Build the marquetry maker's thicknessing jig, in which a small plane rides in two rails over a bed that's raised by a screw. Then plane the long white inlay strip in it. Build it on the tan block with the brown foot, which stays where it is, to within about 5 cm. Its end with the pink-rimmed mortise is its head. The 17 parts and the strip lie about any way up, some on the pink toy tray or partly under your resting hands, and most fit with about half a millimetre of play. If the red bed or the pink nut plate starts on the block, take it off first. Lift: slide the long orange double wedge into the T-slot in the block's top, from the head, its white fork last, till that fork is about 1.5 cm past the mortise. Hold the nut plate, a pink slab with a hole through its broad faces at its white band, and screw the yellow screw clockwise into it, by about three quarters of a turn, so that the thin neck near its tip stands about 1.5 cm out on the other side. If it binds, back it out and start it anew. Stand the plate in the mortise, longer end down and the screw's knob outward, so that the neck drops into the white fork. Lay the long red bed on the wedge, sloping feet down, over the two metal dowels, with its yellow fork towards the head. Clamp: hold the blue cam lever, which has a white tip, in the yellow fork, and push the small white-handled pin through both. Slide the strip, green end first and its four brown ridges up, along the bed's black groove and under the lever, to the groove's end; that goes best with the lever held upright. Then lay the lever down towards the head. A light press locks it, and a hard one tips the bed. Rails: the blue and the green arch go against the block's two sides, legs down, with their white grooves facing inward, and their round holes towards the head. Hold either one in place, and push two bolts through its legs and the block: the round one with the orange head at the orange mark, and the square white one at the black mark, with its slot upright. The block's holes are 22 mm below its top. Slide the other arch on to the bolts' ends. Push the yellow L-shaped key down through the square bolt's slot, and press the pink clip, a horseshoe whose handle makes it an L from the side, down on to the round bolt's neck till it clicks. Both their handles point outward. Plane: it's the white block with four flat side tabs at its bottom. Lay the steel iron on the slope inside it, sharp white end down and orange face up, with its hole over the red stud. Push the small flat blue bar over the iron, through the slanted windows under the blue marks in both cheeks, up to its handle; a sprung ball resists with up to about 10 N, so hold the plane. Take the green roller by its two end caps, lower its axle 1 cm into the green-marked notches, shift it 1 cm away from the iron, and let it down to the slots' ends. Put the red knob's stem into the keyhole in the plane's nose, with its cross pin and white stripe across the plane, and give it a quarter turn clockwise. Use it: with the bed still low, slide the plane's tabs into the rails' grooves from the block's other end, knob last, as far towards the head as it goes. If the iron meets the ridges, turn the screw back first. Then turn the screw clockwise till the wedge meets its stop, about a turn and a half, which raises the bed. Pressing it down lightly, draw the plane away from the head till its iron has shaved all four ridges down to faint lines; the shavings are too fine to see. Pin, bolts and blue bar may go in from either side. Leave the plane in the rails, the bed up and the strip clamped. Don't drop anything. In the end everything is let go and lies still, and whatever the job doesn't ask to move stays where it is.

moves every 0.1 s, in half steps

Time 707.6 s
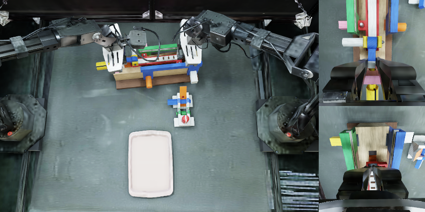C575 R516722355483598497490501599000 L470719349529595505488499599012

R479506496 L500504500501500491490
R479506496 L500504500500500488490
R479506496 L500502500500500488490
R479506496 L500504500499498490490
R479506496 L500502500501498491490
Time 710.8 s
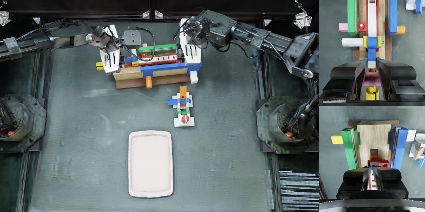C575 R515721355481598499490500600000 L470720349539592505488499599012

R486506492 L500504500501500494490
R486506492 L501502498502500492490
R486506492 L500504500501500491490
R486506492
R486506492
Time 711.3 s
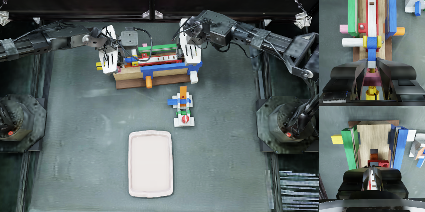C575 R515721355481598499490500600000 L470720349543590506488499599012

R486506492
R486506492
R486506492
R486506492
R486506492
R486506492
R486506492
R486506492
R486506492
R486506492
R486506492
R486506492
R486506492
R486506492 L500500500500500500517
R486506492 L500500500500500500517
R499500497 L489482498500500500513
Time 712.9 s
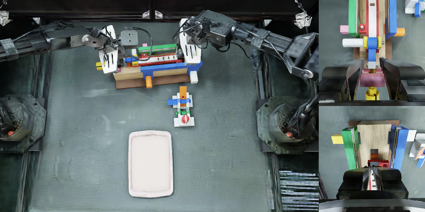C575 R515721356481598499490499599000 L470720349544590506488499599026

R513492501500500500500 L479464496
R513476501 L468446506502496501516
R515462502 L463442517504492500516
R512450503 L458456549508482498509
R509442508 L457466570512476496500
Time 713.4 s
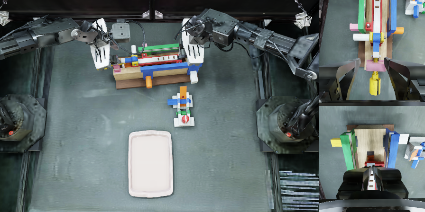C575 R517719354483599497489501599000 L465711352544589511483497598042

R504446512504502505500 L459478571514474497500
R501456503505492503540 L454490570514472497500
R498464492506484501540 L451496571515472495500
R495470485506480501540 L453498569515474495500
R491474476509476501526 L449498572515472495500
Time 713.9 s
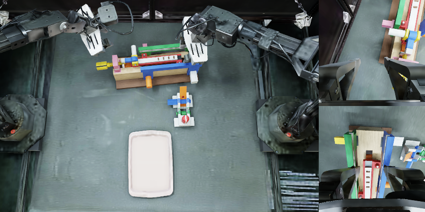C575 R518714352485599497481500598048 L456710367544585529463488592042

R490478470510472499513 L445500570515472495500
R492480471510472499505 L445500570517474496500
R496484469508472498500 L442500568518474494500
R498486468508472498500 L440502567518474494500
R499488467507472497500 L440502564516474493500
